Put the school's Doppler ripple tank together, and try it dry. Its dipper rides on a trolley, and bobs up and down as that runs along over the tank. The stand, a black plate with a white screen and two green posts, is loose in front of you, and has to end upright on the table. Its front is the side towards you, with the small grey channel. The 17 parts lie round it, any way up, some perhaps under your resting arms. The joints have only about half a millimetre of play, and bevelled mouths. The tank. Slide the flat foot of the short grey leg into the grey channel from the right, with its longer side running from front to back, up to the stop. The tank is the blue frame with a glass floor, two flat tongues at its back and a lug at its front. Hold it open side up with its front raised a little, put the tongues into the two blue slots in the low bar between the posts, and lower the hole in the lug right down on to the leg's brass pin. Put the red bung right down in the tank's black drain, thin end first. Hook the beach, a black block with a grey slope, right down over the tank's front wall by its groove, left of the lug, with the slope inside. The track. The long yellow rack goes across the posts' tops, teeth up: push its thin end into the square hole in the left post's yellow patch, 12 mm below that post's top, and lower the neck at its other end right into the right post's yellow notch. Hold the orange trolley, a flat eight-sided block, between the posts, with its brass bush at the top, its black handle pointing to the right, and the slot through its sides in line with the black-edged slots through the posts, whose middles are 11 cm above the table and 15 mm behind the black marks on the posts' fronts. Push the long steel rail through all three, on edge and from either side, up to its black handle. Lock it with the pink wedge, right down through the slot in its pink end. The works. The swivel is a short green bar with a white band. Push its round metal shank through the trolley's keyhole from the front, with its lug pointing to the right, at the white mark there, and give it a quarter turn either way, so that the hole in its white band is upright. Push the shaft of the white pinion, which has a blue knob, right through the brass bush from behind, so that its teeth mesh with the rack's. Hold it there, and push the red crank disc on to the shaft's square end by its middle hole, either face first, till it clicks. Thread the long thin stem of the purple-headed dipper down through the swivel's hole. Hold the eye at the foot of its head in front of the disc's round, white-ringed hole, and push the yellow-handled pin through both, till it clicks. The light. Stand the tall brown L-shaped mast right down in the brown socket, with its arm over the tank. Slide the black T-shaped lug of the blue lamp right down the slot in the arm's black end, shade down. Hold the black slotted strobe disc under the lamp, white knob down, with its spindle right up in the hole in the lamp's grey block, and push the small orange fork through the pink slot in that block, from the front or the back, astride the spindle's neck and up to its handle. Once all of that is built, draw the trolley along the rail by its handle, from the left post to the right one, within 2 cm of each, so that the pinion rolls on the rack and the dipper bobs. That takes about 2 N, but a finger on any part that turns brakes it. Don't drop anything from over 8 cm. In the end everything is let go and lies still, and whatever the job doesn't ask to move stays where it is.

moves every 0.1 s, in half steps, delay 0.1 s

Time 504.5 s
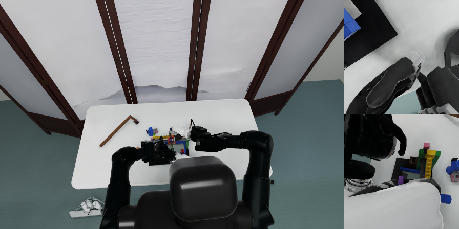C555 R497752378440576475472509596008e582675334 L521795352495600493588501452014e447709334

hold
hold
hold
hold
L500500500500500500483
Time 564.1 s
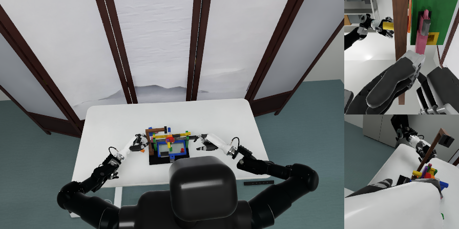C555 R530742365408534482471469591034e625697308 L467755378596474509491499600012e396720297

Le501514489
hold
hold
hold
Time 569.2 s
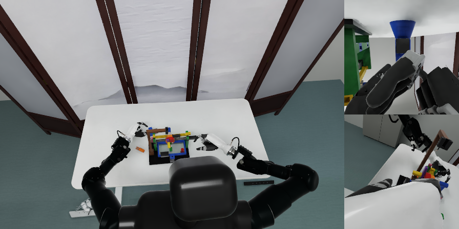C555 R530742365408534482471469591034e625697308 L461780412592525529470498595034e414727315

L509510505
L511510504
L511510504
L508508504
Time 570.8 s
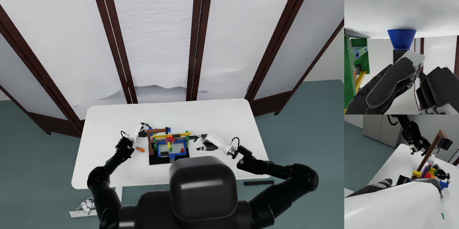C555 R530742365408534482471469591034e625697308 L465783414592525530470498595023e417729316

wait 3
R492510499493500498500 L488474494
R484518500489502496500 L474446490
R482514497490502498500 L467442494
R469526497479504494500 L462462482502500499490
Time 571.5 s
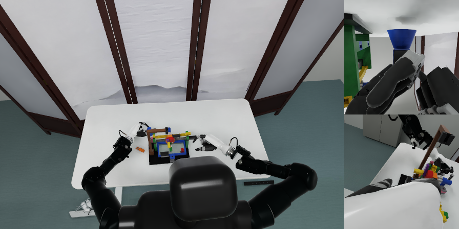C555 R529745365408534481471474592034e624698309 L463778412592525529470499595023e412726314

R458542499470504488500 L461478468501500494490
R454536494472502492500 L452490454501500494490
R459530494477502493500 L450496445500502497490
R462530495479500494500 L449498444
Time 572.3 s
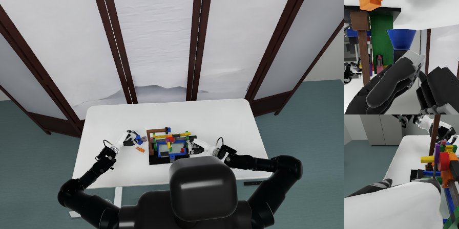C555 R516758365411537475476509597034e616701319 L448773392594520526474499596023e396717298

R486508501493500498500 L487490430497506497490
R488508502493500498500 L493490431497506497490
R493504501 L502492433497506497490
L515492433498508494490
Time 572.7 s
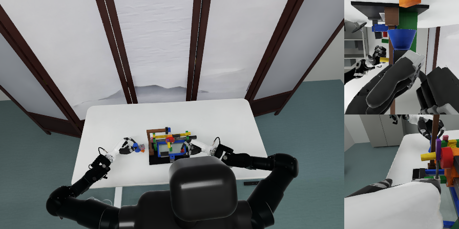C555 R514761364411537473477515596034e614702321 L447770378596518521479501598023e391712290

L521492434496508493490
L530494439495506491490
L539494443496506488490
L544494446496506488490
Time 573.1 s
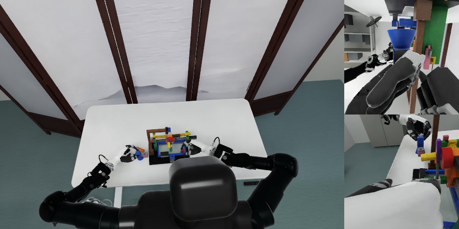C555 R514761364411537472477515596034e614702321 L453769365598513515484504599023e389709284

L549492455497502484490
L559490462498500478490
L563492464496502480490
L568490476498498476490
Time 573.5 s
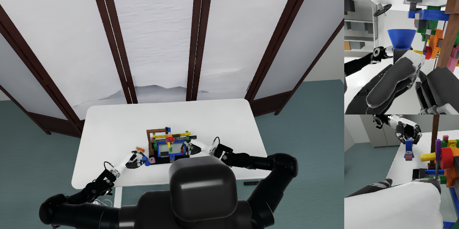C555 R514760364411537472477515596034e614701321 L463767356599501513487508599023e389711283

L571486489498494473490
L562490491498494476490
L558486502499492477490
L557484510499490477490
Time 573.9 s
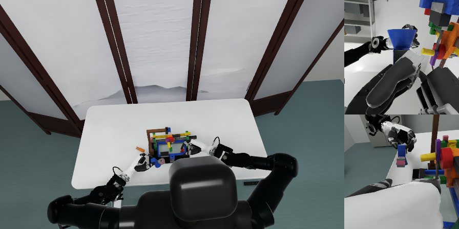C555 R514760364411537472477515596034e614701321 L475765354597485518484511598023e392720284

L552484510501492479490e529562494
L532490505500496487490e519544485
L523500502497496490490
L523494507498494488490
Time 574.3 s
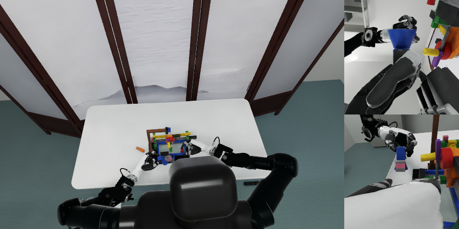C555 R514760364411537472477515596034e614701321 L483762356594474523480513597023e396730283

L523492509498494488490
L520492509500496490490
L515494509499496493490e517528486
L512496506501496494490e518528480
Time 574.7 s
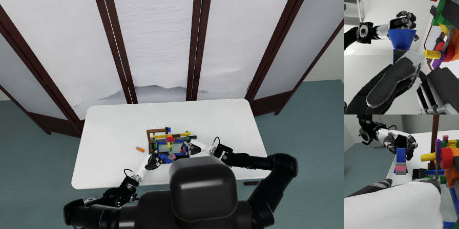C555 R514760364411537472477515596035e614701321 L487761358591468526477514596023e400735284

L513500500498496494490
L512498506498498494490
L513494507501498494490
L508496504e515522483
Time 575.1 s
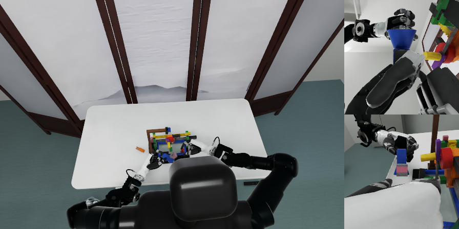C555 R514760364411537472477515596035e614701321 L490761358589465529476516596023e402739281

L504496502e510516481
L502504499
hold
hold
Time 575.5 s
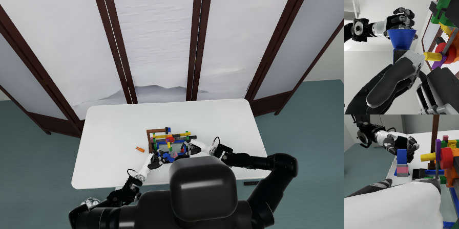C555 R514760364411537472477515596035e613702322 L490760359589464529475516596023e404741279

hold
R485508497
R472514494497498503500
R470516488495496504500
R482510491
R485506494
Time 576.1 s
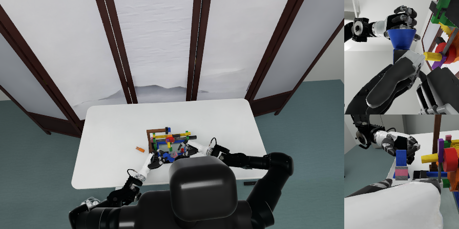C555 R509762364411535471475516595035e611704324 L491760359589464529475516596023e404741280

R485508494
R484508493
R487508493
R491506495
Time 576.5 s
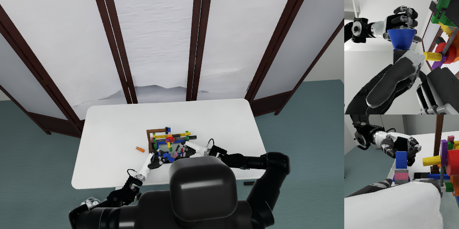C555 R506763363411535471475516595035e609705325 L491760359589464529475516596023e404741280

R492508494
R491508495
R492508494
R496506495
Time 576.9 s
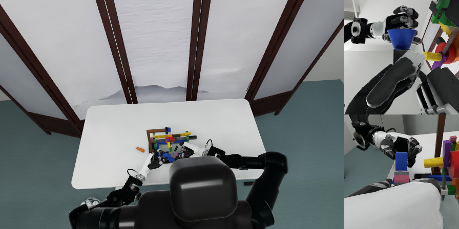C555 R504764362411535471475516595035e608706326 L491760359589464529475516596023e404741280

R500506497
R500504497
R502504499
R502504499
hold
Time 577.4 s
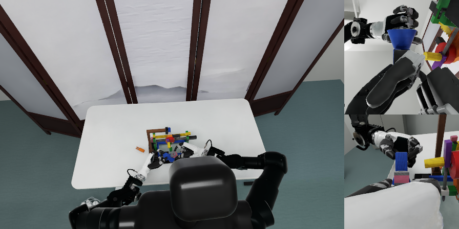C555 R504764362411535471475516595035e607707326 L491760359589464529475516596023e404741280

hold
hold
hold
R500500500500500500462
R500500500500500500462
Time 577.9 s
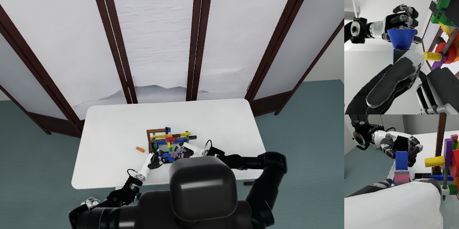C555 R504765362411535471475517595029e607707326 L491760359589464529475516596023e404741280

R500500500500500500481
R500500500500500500481
R500500500500500500481
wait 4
L500500500500500500523
L500500500500500500523
L500500500500500500514
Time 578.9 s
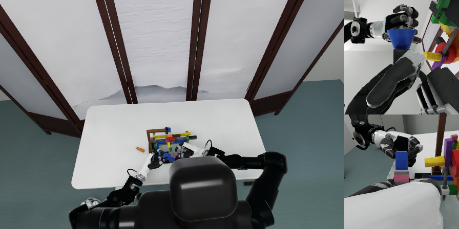C555 R504765362411535471475517595023e607707326 L491760359589464529475516596028e404741280

L500500500500500500505
hold
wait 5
L478508492
L457516486
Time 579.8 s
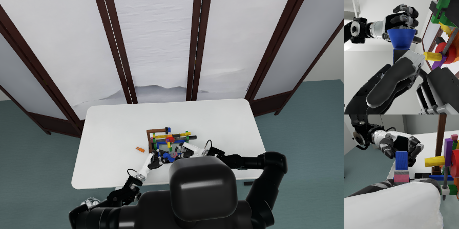C555 R504765362411535471475517595023e607707326 L490760359589463528476516596034e403740279

L439532485498502510500
L435536486500506518500
L450526492500506516500e479472481
R504472507502504509490 L467518498501506517500e484478490
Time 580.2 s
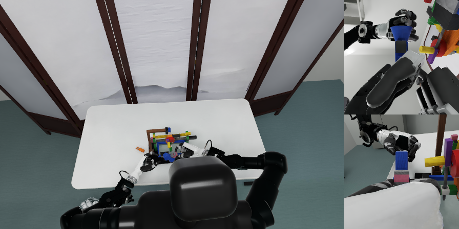C555 R504765362411535471475517595023e608707326 L480764356592469525478514597034e398735276

R506442513504508520490 L475518497501508523500
R511440517502510522490 L476514502502508524500
R515446519501510520490 L477510503505510522500
R515438521502510522490 L478510502506512523500
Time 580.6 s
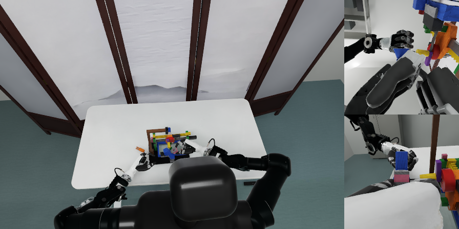C555 R505754364406523476478512597023e611707323 L475767356596483520482509598034e395730276

R514444520504508520490 L477510503505508522500
R516446523504510520490 L477508503505508522500
R518442529502510522490 L477510503505510525500
R516448526501508520490 L478508505505510522500
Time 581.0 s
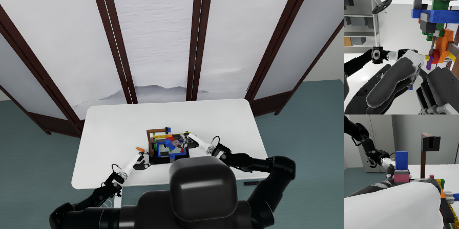C555 R507741369402508482483507598023e614707320 L471769357599498512488503599034e393724277

R517450530501510520490 L479506506506510521500
R519446533502510522490 L479508506509512524500
R517452530504510520490 L481508505508510522500
R518464532501508517490e504518492 L479510506507512525500
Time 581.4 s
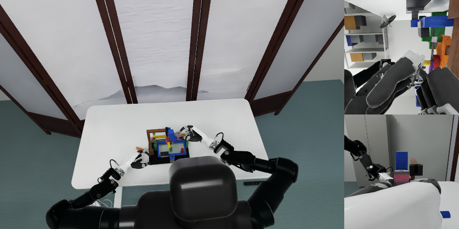C555 R510730375401492488488503599023e615708318 L467770358599513504496496600034e391720280

R518470535501508517490 L478512508508516529500
R507496528500506513490 L476512512510516531500
R494510518500504510490 L479512512510516531500
R479516506 L482514512510516531500
